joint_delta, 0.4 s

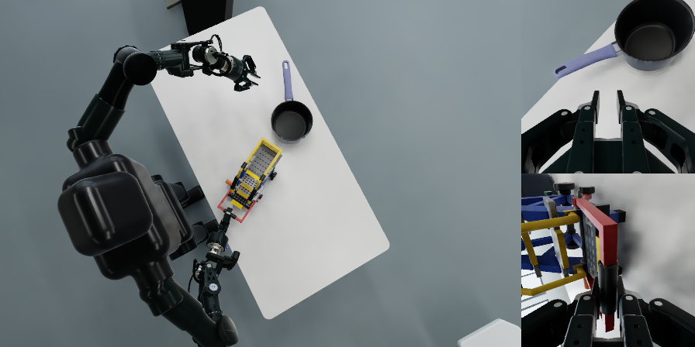R joints 15 -39 1 102 -37 -25 22, 240 -99 54, 61 62 -49, -45 -24 -86, 17. L joints -95 29 45 -52 -101 12 25, 562 282 206, 54 -28 -79, -70 -68 -23, 24. Camera 320 -207 1512, 7 13 -99, 88 -47 0

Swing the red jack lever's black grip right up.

R565463513614552463347495 L500500500500500500500499
